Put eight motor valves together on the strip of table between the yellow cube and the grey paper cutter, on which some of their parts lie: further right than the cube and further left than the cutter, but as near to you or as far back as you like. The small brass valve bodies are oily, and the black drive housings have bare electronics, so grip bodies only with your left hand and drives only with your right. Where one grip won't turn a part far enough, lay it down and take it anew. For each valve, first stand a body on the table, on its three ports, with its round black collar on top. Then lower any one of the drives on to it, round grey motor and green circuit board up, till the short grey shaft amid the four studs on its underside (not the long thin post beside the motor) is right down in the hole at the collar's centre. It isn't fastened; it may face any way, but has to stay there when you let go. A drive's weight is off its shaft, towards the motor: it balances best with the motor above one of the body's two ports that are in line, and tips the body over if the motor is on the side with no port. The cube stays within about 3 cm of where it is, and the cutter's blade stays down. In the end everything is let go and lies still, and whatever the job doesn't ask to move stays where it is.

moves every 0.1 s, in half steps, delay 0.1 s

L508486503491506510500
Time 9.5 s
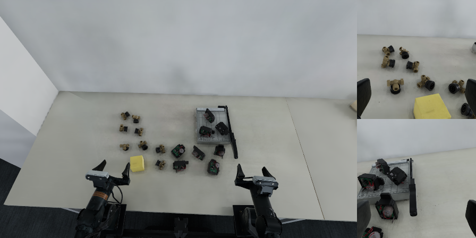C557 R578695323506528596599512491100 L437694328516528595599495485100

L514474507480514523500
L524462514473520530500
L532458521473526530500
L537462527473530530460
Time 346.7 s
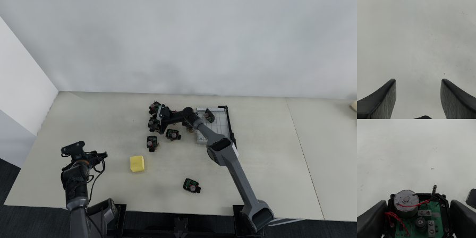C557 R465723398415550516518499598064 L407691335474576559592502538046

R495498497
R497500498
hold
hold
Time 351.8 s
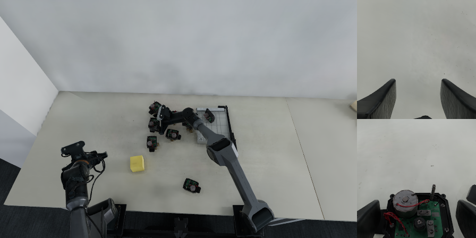C557 R465724398415551516518500598079 L407691335474576559592502538046

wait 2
R521476497
R544452496
R564440498499504497500
R574434504499508494500
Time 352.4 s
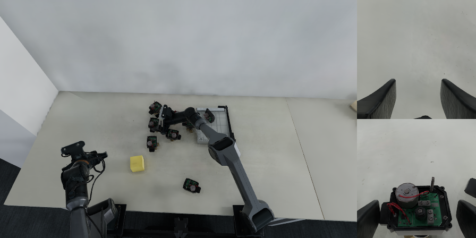C557 R470722397416552516520502598080 L407691335474576559592502538046

R577442504496508492500
R550464500496506495500
R553476500491508492469
R564480502489512488469
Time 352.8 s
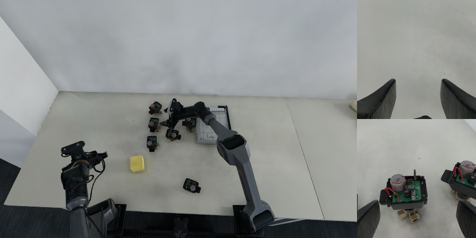C557 R481714399419555520525502597073 L407691335474576559592502538046

R578478507487518484483
R559478506492514490500
R560480504492514490500
R567482501491516489500
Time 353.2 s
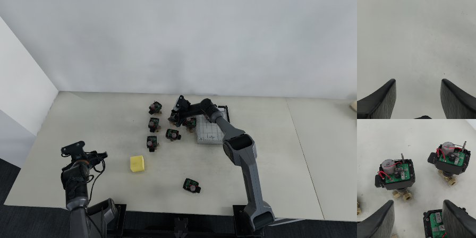C557 R491711400425562523534506594049 L407691335474576559592502538046

R582480504488522485500
R560482504492516490500
R561482503492516490500
R568482500491518489500
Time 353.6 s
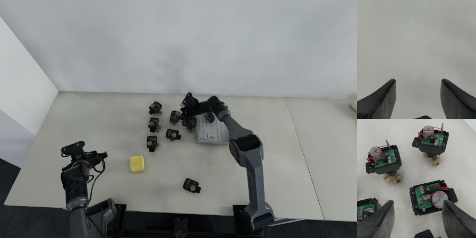C557 R503709401432568527544508590049 L407691335474576559592502538046

R580480499490522486500
R560484500492516490500
R561484495494518491500
R568484493492520490500
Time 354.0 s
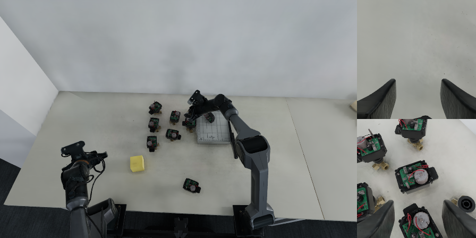C557 R515706402440574531555509583049 L407691335474576559592502538046

R580480492492524487500
R589476493492528487500
R590476491493528486500
R587478489492528487500
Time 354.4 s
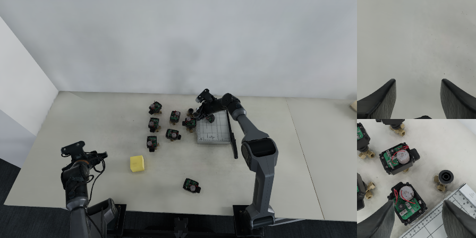C557 R526704401449578535564508576049 L407691335474576559592502538046

R585480485492528487500
R579482483493526488500
R569484484495524489500
R558486486497520491500
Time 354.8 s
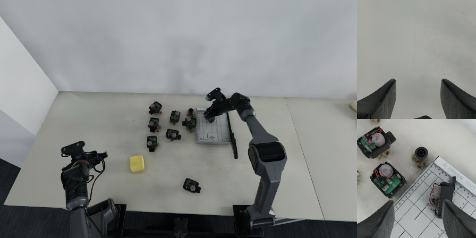C557 R542701399462584539577506563049 L407691335474576559592502538046

R536490490499512494500
R527500496499510494500
R523508498499508497500
R523512501499508497500
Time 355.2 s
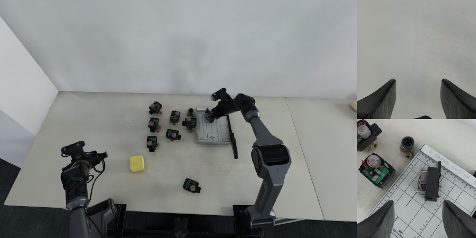C557 R548700397468586539582505557049 L407691335474576559592502538046

R522510503502508497500
R520506506503508495500
R518504505503508495500
R518502505504508498500
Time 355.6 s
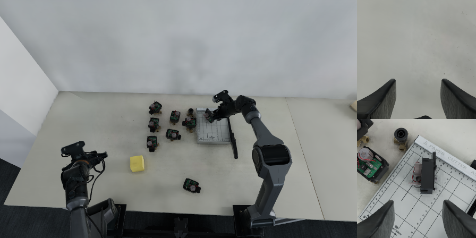C557 R551703396470587539584505554049 L407691335474576559592502538046

R518502505504508498500
R514498507504506498500
R509496508504504498500
R506494506
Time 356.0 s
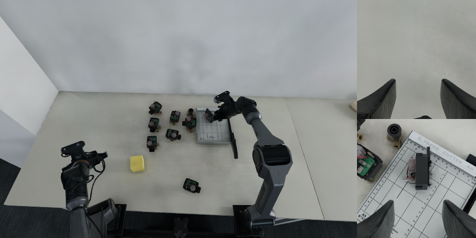C557 R553704396473588539586504551049 L407691335474576559592502538046

R504492508
R503492507
R503492507
R503494507
R502494504
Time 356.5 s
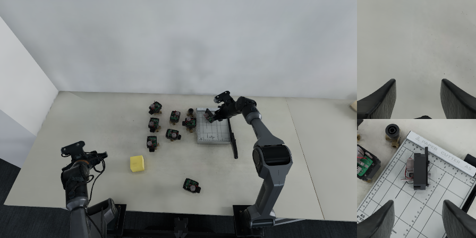C557 R554704396473588540586503551049 L407691335474576559592502538046

R501496503
hold
hold
hold
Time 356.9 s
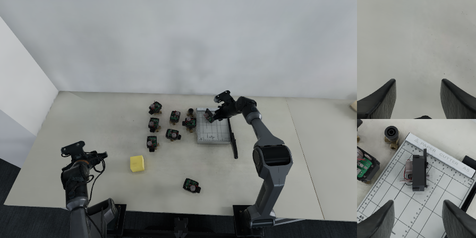C557 R554704397474587541586502550049 L407691335474576559592502538046

R494526508
R489554517
R484580520
R477598520
R475584512
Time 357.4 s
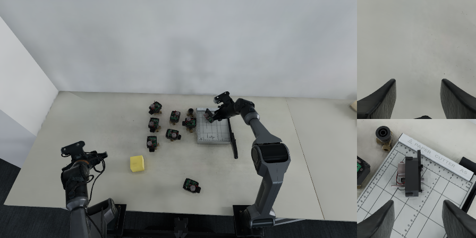C557 R554710400475587543587501549049 L407691335474576559592502538046

R476566508
R478556507
R482546505
R484542502
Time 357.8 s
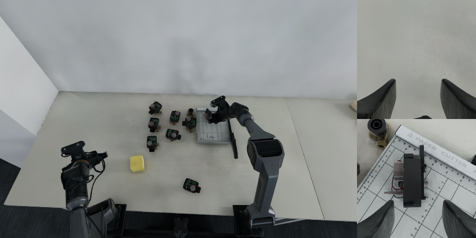C557 R552720402475587543587501549049 L407691335474576559592502538046

R488530497498498503484
R489522495496498502484
R489518495497498501492
R490516493
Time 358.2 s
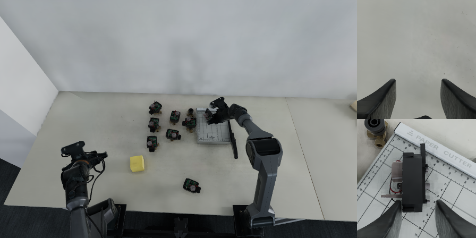C557 R552722403475586543587501549033 L407691335474576559592502538046

R490514493
R492516494
R492514494
R495510497
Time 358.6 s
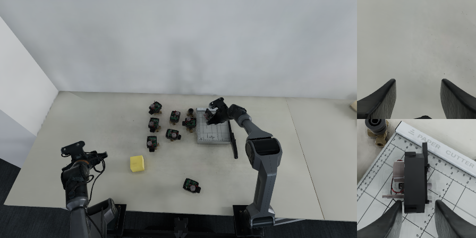C557 R551723403475587543587501549033 L407691335474576559592502538046

R497504498499498502476
R498500499499498502476
R500500500500500500489
R498500499500500500489
